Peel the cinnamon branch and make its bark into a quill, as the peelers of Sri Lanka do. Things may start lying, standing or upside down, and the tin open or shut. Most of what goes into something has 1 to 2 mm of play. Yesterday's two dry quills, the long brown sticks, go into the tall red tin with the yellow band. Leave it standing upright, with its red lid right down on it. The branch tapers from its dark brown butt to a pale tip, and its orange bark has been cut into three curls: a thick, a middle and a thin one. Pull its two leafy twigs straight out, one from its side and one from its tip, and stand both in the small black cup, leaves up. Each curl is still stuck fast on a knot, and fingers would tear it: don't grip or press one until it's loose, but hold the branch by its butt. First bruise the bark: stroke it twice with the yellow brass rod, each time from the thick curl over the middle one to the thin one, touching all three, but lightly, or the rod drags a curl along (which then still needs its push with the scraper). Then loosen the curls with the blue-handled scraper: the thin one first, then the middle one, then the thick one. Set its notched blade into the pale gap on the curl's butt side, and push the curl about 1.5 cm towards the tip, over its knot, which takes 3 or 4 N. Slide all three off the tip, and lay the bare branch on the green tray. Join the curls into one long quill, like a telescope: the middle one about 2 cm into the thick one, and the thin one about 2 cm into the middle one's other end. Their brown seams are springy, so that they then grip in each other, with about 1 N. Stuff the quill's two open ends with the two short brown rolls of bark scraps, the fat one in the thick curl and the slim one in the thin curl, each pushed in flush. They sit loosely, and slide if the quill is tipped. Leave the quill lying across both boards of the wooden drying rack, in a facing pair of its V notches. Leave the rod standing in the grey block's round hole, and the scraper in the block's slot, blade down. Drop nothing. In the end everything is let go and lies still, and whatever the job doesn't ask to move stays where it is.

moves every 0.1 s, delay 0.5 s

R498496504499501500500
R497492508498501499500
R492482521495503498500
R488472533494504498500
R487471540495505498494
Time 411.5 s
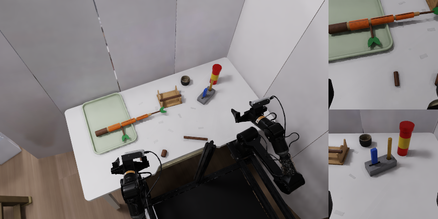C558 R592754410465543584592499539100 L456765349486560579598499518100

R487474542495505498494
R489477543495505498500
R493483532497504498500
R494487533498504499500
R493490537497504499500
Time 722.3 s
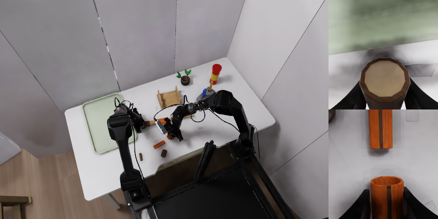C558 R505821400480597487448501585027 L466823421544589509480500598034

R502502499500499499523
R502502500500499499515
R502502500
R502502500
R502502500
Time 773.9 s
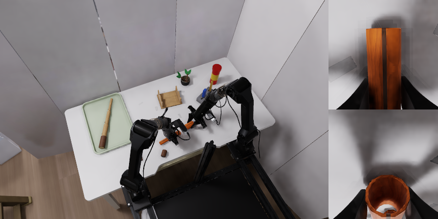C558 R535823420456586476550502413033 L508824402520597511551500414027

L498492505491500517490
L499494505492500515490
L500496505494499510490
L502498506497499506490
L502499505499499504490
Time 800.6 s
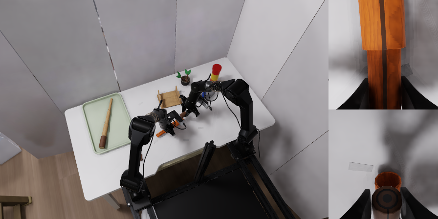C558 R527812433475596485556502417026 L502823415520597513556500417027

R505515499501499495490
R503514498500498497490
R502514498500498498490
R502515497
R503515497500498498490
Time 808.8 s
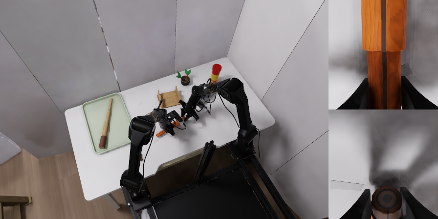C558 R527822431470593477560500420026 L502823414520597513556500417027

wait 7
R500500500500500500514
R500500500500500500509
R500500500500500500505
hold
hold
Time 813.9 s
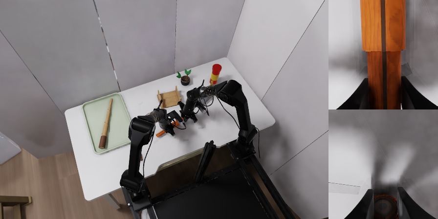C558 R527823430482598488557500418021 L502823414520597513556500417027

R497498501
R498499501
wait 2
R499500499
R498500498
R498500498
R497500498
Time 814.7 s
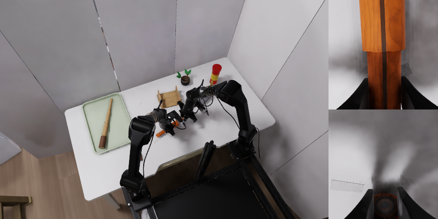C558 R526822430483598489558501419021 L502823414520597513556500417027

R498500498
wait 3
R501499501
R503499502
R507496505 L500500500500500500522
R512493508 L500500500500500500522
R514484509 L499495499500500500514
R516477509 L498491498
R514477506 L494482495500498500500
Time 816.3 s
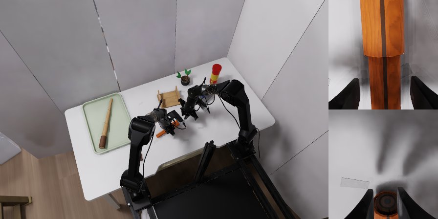C558 R528818432482598489557502418021 L502821415520597514556500417048

R499494500499500501507 L469496469496476502495
R495491497498500502507 L470497470497475501495
R484487489496500505518 L471498470498475501495
R475483482494500508515 L472498471499475501500
R466485475492500510516 L474499472499477501500
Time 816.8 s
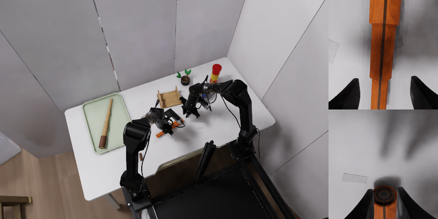C558 R529815433482598489558501419021 L496812408517598514567499425048

R462488472492500511509 L476500473500478501500
R468492476493500509505 L480500479500482501500
R470500476493500509500 L480501476500481500500
R469506477493500509500 L478501473500479500500
R473508482494501508500 L476503468501476500495
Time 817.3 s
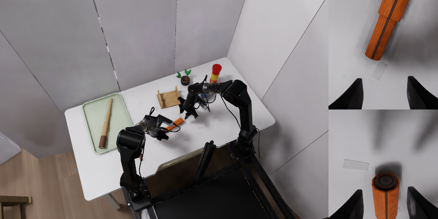C558 R525812430478597486558501418042 L485811395509599514587499451041

R478507487495501507500 L475504466501475500495
R487503494498501505500 L477505467501476500500
R493500498499500503500 L480505471501479500500
R496498500 L484504476501483500500
R498499500 L490502485501489500500
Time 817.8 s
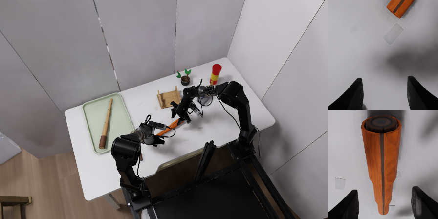C558 R512812420467592477558500418049 L476811384504599515597500476040

R498499500 L492502488501491499500
L492503489501491499500
R499498500 L492503488501491500500
R499498500 L493503489501492500500
L494502491501493500500
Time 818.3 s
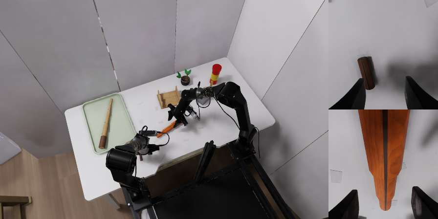C558 R508813418463590475557501418049 L469812373498599515600501503037

L495502493501495500500
L496502493501495500500
L495502492501495500500
L496502492500495499500
L497502494500497499500
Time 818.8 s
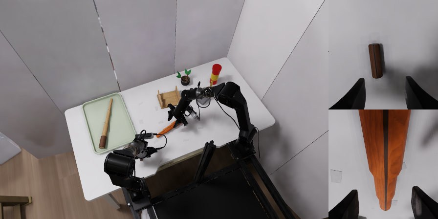C558 R508813418463589475557501418049 L466813368496599516599501514037

L498501497
L499501498
L499501498
L500501498
L500501498
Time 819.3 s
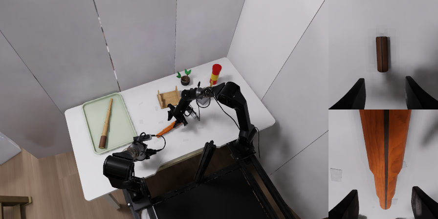C558 R507813418462589475557501418049 L464813366495599516598501520037

L500501498
L500501498
L500501498
L500501498
L499501498
L500501498
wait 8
R499502499 L499502500
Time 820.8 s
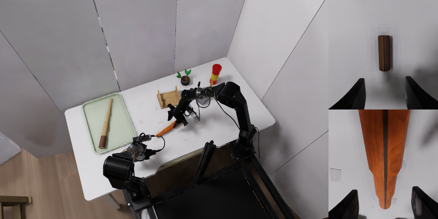C558 R507813418463589474557501418049 L464813365495599516598501521037

R498503499 L499504501
R497508497 L499509502
R495513497 L499514502
R494518495 L499518502
R494520495 L498518502
R494519496 L498516503
R497514497 L499511502
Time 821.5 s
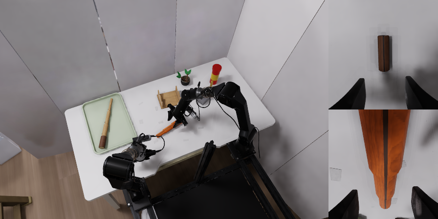C558 R507813417462589474557501418049 L464814365496598517598500521037

R497512497 L499509501
R497512498 L498509500
R497514497 L498511499
R498514497 L498511499
R497512497 L499510499
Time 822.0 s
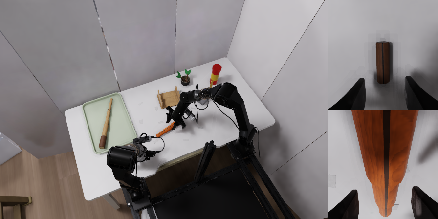C558 R505818416462589474557501418049 L464819367496598518598500521037

R498511498 L499509499
R499509499 L499506499
R499507499 L499504498
R500506500 L498503498
R500506500 L498503497
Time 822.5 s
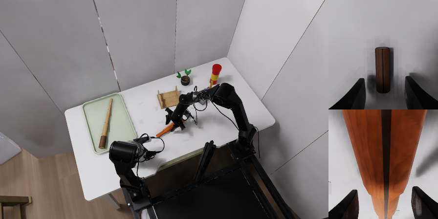C558 R504821415462589474557501418049 L464822367496598518598500521037

R500506500 L499503497
R500506500 L499503497
R500506500 L499503497
R500504500 L499503497
R500503500 L499503497
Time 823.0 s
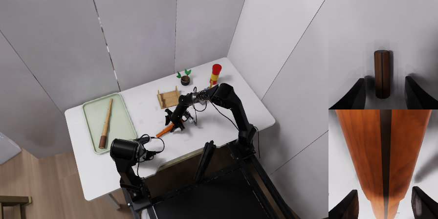C558 R504822414462589474557501418049 L464824368496598518598500521037

L498503497
L499502498
hold
hold
hold
R500500499500499500467 L499501499500500501471
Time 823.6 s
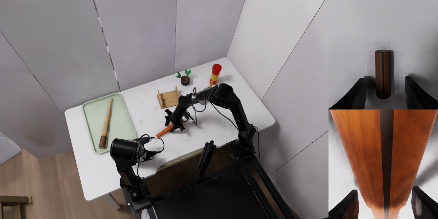C558 R504823415462589475557501418049 L463824368496598518598500522037

R500500499500500501467 L499501499500500501471
R500499499500500501480 L499498500500500501485
R501500499500500500491 L500495500500500500495
R502500499500500499491 L500490502499503501495
R502500499500500499490 L501486506498506502495
R502500499 L501485513497511504490
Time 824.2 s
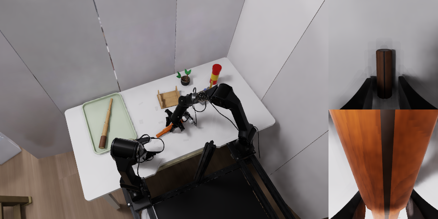C558 R504823415462589475557501418037 L463824367496598517598500522023

R502500500 L502486519496515505490
R503500500 L504488522495519506490
R502500500 L504491523494521507490
R502500500 L505494521492522507490
R503500500 L505496520491523507490
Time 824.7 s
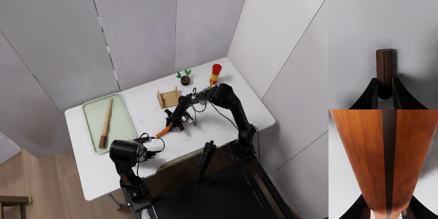C558 R503823414461589475557502418027 L463822367495599515598502518013

R502500500 L506496520491523506490
R502500500 L507495520490523505490
R502500500 L508495519490523505490
R502500500 L509495518490523504490
R502500500 L510496517490523504490
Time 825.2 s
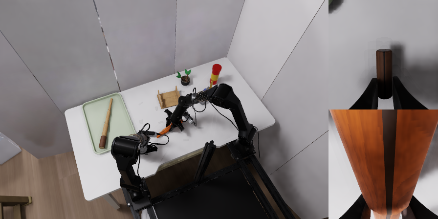C558 R503823414461589475558502418027 L464819376490599510599511491013

R502500500 L510495516489523503490
R502500500 L511495515489523502490
L511495514488522502490
L512496513488522501490
L512496512489521501490
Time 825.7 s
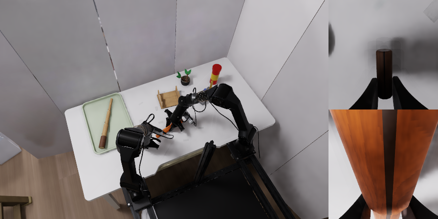C558 R503823414462589475557502418027 L466818384484599501590515459013

L510496508492515500490
L509497507493512500490
L509497506494510500490
L510498506495510500490
L508497504496507499490
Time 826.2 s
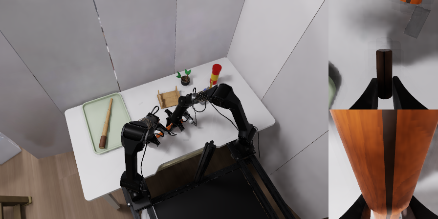C558 R503823414462589475557501418027 L470817391480598491573509432013

L508498504497504499490
L508499504498503499490
L508499504498503500490
L507499503
L506499502
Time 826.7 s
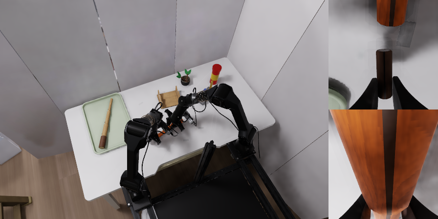C558 R503823414462589475557501418027 L473818394478597487561503421013

L505498501
L504497501
L503497501
L503497501
L503497501
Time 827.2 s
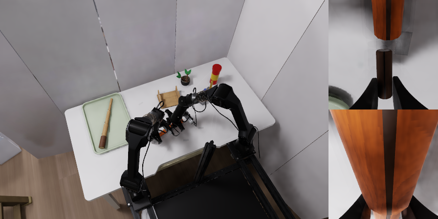C558 R503823414462589475557501418027 L475818395478596485558501418013

L503497501
L503497501
L503498500
L502498500
L501499500
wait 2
L502501500
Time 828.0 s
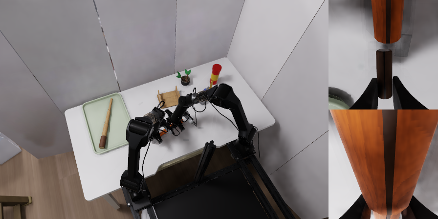C558 R503823414462589475557501418027 L475818396478596485557501418013

L504502500500499500490
L506503502
L507503503500498499490
L507502504
L506501504
L506500503
L505500503
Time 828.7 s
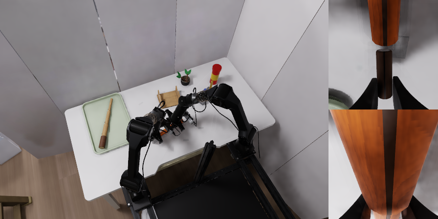C558 R503823414462589475557501418027 L476818396478596485557500418013

L504500502
L502500501
L501498500
L501496500
L501494500
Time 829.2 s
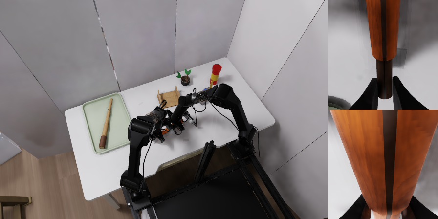C558 R503823414462589475557501418027 L478819397479596484557499418013

L501492501
L501491501
L502490501
L502492502
L502493502
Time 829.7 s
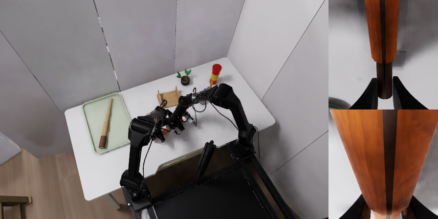C558 R503823414462589475557501418027 L479819397478596484557499418013

L502495503504499498490
L502496503506499495490
L502498503507499493490
L502500503508499491490
L502500504509500490490
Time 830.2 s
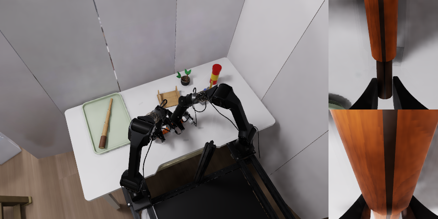C558 R503823414462589475558501418027 L479818397478596482558498418013

L502500504510500489490
L502500504510500489490
L503501504509499489490
L503500505509499490490
L503500505509500491490
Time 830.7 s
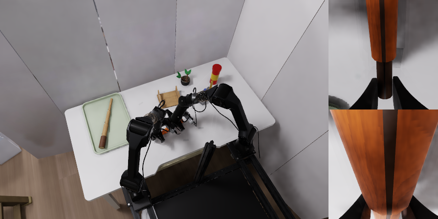C558 R503823414462589475558501418027 L479818397484598487558499419013

L502500505509500491490
L502500505508500491490
L502500505508499491490
L502500504508499491490
L502499504509499492490
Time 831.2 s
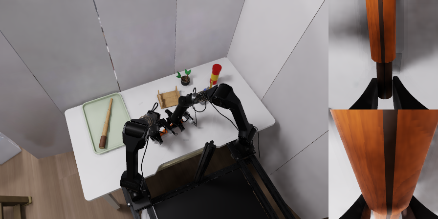C558 R503823414462589475558501418027 L480820397497600496559498419013

L501499504509499492490
L503500506507499495490
L505500507505500497490
L504499506503499498490
L504500505
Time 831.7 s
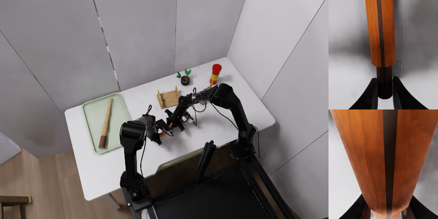C558 R503823414462589475558501418027 L481821397508600503558498419013

L505501506
L504501506
L503500505
L502499505
L502499504
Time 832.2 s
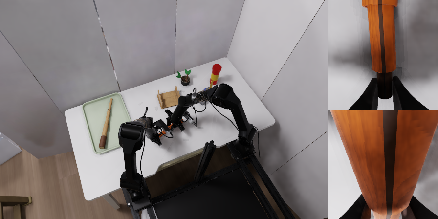C558 R503823414462589475558501418027 L482822398514599508558499419013

L501499504
L501499504
L501499504
L501499504
L501499504
L501499504
L501499503
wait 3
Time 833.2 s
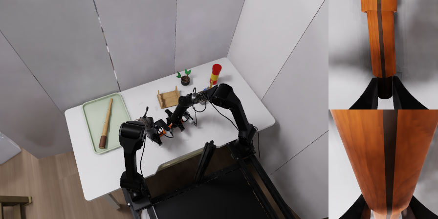C558 R503823414462589475558501418027 L483822399515599509559499419013

L500500501501500500514
L500500501501500500510
L500500501500500500507
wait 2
L499501498
L496502495
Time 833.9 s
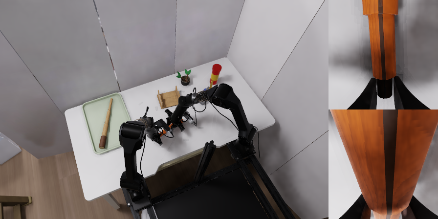C558 R503823414462589475558501418027 L483822400515598510559499419019

L492503493500500500500
L487504489500500499500
L482505486501500499500
L482504487
L484502489502500499500
L489500493
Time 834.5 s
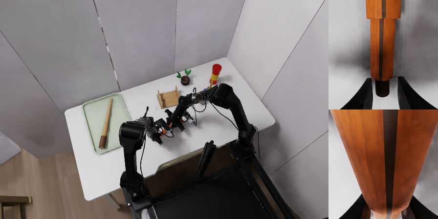C558 R503823414462589475558501418027 L483822400515598511559500419023

L493499496
L496499497
L497499497
L497499497500499500486
L497499497500499500486
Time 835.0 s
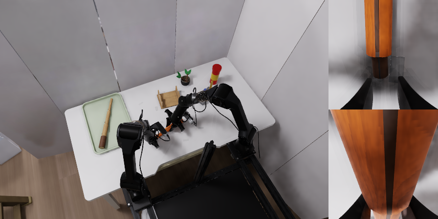C558 R503823414462589475558501418027 L479824396517598511558499418023

L497499497500499500493
L497499496
L497499496
L497499497
L497499497
